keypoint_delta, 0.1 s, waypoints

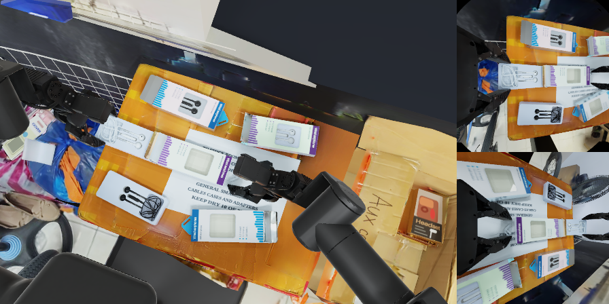R 26 981 148, -54 82 20, 36 1 93, 46. L -309 951 266, 29 95 -11, -34 -1 -94, 72. Camera 1001, 0 98 21, 100 0 0

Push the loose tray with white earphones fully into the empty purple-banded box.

R500501499502499505499499496 L490503506521495511511493481
